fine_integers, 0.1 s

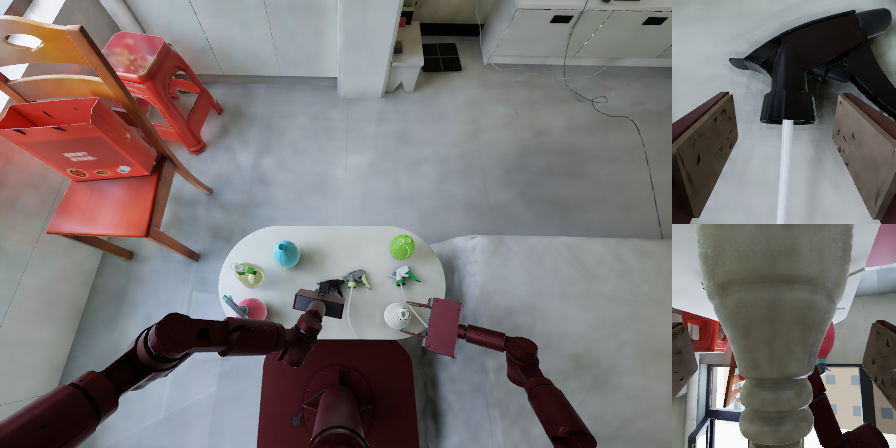R 290 -211 117, 25 81 -53, -95 30 1, 74. L 365 45 46, 33 -7 -94, -20 -98 0, 44. Base. Head 0 70. Camera 271 1 977, 35 0 -94, 0 -100 0
28987,-21111,11700,-13078,17952,7338,7400,36458,4507,4565,30455,-3103,5344,4358,0,0,0,8,12211

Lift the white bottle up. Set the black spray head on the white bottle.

29245,-20547,11342,-13071,17957,7339,7400,36750,4560,3896,30471,-3185,5380,4366,0,0,2,-4,12210
